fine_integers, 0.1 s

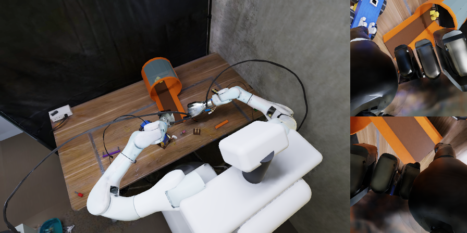R 494 -135 85, 24 20 -95, -22 -94 -25, 40, tips 33 -133 245, 35 -184 245, 32 -137 143, 51 -142 133, 63 -143 118. L 440 93 248, 60 26 -76, 41 -91 1, 60, tips -48 131 237, -49 202 237, -17 148 143, 1 156 132, 19 160 122. Camera -127 333 1249, 48 -28 -83, -50 -86 0
49360,-13524,8524,-28703,3729,-3096,3974,3307,-13259,24506,3525,-18357,24527,3163,-13703,14336,5084,-14198,13283,6254,-14349,11823,44035,9308,24770,-27614,-5987,-10246,5990,-4827,13143,23723,-4856,20240,23715,-1709,14823,14320,64,15602,13235,1891,16031,12191

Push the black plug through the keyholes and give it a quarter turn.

47974,-15712,7206,-29303,2080,-6324,3949,3306,-13257,24506,3525,-18359,24527,3160,-13708,14332,5085,-14197,13284,6254,-14349,11823,44041,9272,24780,-27618,-5979,-10258,6298,-4822,13159,23722,-4847,20216,23714,-1710,14824,14318,64,15602,13235,1886,16040,12185
